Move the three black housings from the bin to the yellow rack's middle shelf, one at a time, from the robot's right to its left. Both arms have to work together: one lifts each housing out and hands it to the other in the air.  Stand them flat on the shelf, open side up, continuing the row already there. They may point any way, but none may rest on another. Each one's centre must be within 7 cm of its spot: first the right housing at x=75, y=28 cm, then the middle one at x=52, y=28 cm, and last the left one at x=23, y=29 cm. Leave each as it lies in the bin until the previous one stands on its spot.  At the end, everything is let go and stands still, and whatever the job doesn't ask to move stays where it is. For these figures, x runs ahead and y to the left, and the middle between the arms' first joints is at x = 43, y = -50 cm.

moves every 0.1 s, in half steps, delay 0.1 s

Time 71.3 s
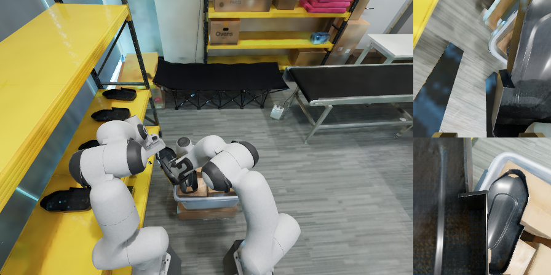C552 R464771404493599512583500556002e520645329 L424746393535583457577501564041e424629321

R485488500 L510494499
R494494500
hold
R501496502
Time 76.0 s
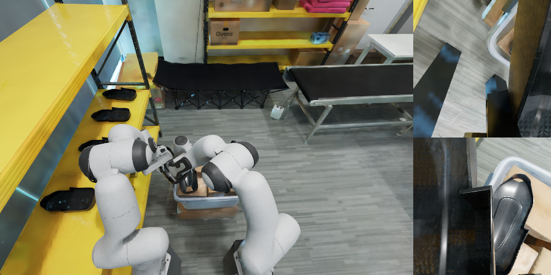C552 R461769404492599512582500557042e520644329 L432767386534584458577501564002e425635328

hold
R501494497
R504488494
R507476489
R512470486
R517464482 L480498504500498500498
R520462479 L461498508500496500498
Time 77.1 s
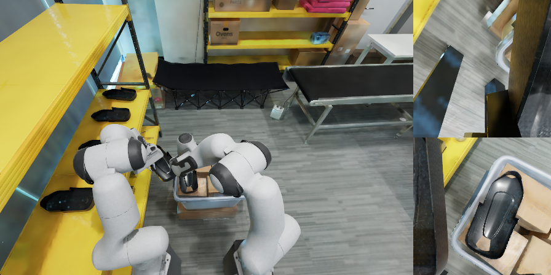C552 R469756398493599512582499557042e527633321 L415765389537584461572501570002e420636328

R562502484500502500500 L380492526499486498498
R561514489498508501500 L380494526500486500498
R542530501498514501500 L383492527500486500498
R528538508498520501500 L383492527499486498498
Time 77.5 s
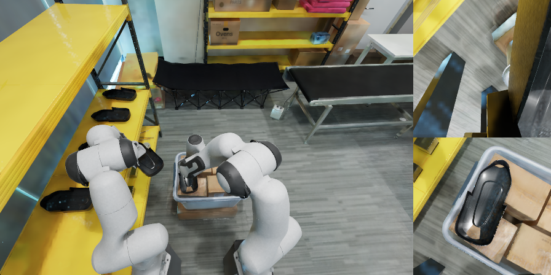C552 R482757396493599511585500553042e531630319 L389763394541584466563501578002e411641330

R507544515497522499500 L380492519499486498498
R499544517497520499500 L378494514501486497498
R494538521497520499500 L380494499501484497498
R495538518497522499500 L381494488499484498498
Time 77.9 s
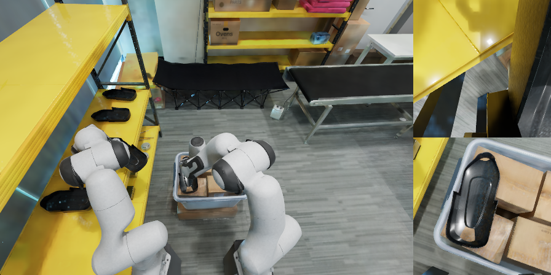C552 R484766398495599510592501539042e528635324 L364761396545584471554501584002e400649332

R495536516497520499500 L385498468499484498498
R494534514497516499500 L392500457501484497498
R496530514497516499500 L400502437501484497498
R496528514497514499500 L403502428501486497498
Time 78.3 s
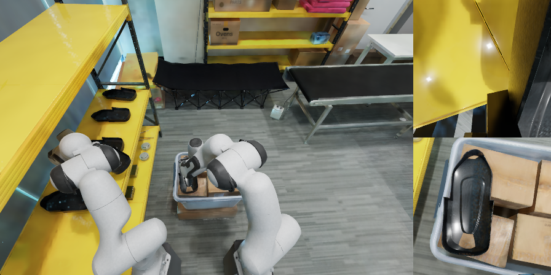C552 R483774402497600509597501525042e524641328 L339760388548584476543501590002e390655330

R495524512497512499500 L410502424502486499498
R497520509497512499500 L414504422502486499498
R499516509499510498500 L418504415502486499498
R498514507500508500500 L419504412501486497498
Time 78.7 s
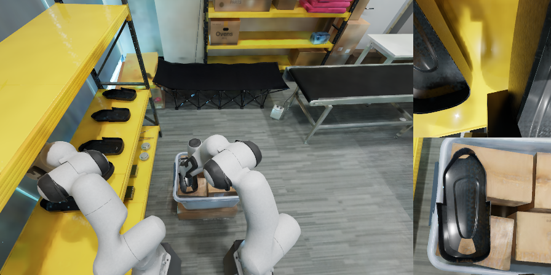C552 R483779404499600507599500516042e521645331 L320760370551584482532501595002e381657323

R497512505 L423502409501486497498
R497510505500504500500 L426502408501486497498
R499504503 L433504404502484499498
L437504401502484499498
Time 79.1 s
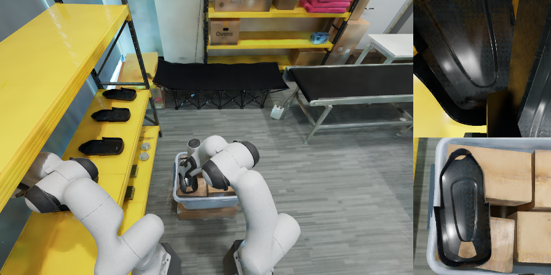C552 R483781405499600508599500512042e520647332 L303760350553584488521501598002e374659316

L444504396502486499498
L447504393502486499498
L454504391502486499498
L458502389502486499498
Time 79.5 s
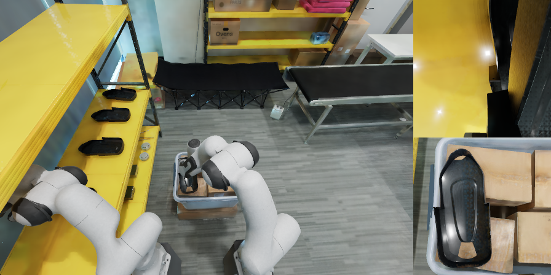C552 R482781405499600508599500512042e520647332 L292760326554584494510501600002e367660307

L466504387502486499498
L470506386502486499498
L486516385502486499498
L497522385502488499498
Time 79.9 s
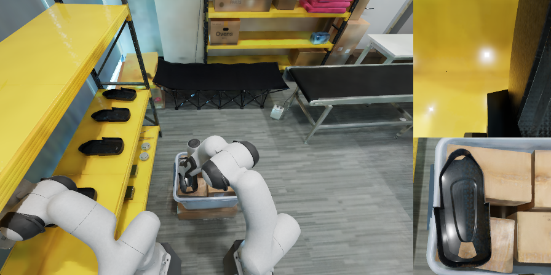C552 R482781405499600507599500512042e520647332 L285760301554584500499501600002e363661298

L528540399502492499498
L552552412502494499498
L573562439
L576562455
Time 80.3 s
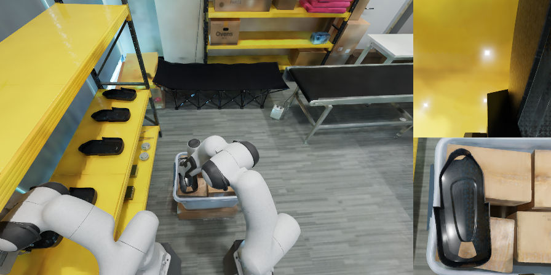C552 R483781405499600507599500512042e520647332 L292769280555583504492500600002e362659292

L565554475
L555548482
L536534495
L527526500
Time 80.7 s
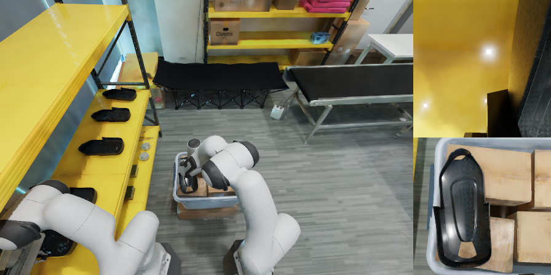C552 R483781405499600507599500512042e520647332 L305779274555583504492500600002e364656292

L511512503
L503506501
hold
hold
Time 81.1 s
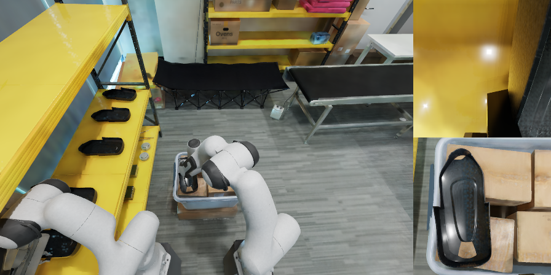C552 R483781405499600507599500512042e520647332 L307781274555584504493500600002e364656293

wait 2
L500508500
L500514500
L500516500
L498516501
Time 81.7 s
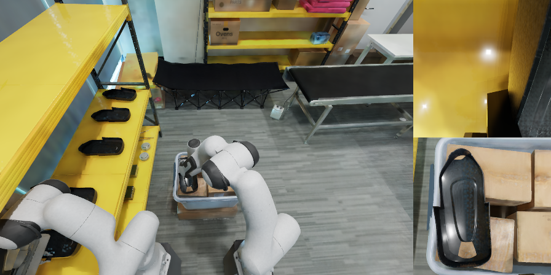C552 R483781405499600507599500512042e520647332 L307783274555584504492500600002e364656293

L496514501
L498514501
L500514500
L500516500
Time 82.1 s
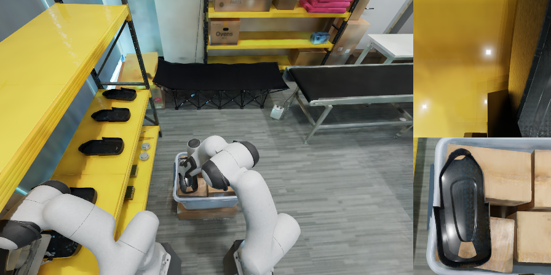C552 R483781405499600507599500512042e520647332 L307785274555584504492500600002e363658293

L498518501
L500500500
L500500500
hold
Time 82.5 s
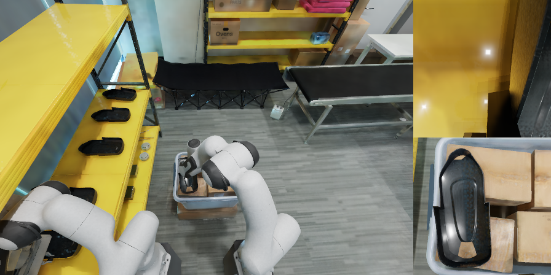C552 R483781405499600507599500512042e520647332 L307786274555584505493499600002e363658293

L502504499
R501518502 L502504499500500500540
R504536505 L502504499500500500540
R506572513503498501500 L502504499500500500532
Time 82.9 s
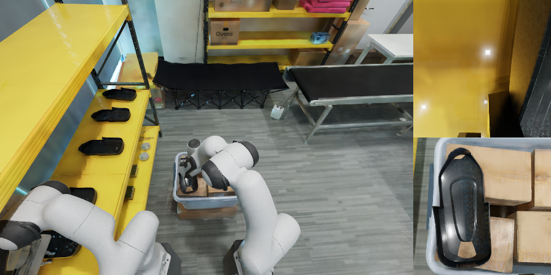C552 R483783405499600507599500512042e520649333 L307786274555584505492499600020e363658293

R505590517504498501500 L500502500500500500511
R506610519504498501500 L491488499
R504616520504496501500 L483476499
R505612523505496503500 L472454497
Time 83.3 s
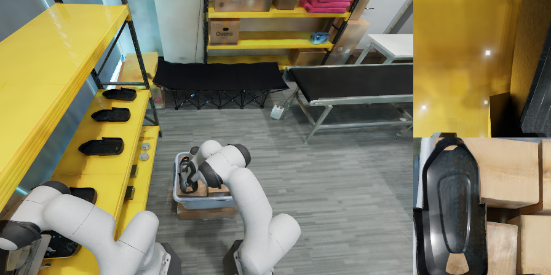C552 R485802407499599510599499513042e516663340 L306785274554584505492499600042e363658292

R507602521 L467442496
R504580518503498501500 L469444495
R500568515 L473452496
R499550511503498501500 L482466497
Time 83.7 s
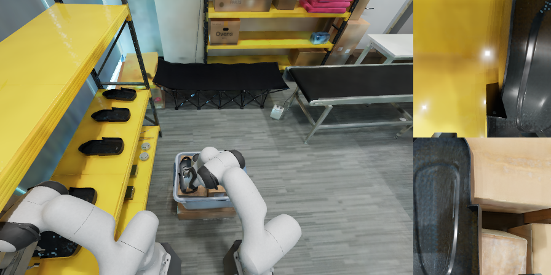C552 R487822410499599513599500515042e515681345 L300775274554584505492499600042e364656291

R503538510 L485472499
R502516506 L493486498
R499504503 L499496498
R496500501
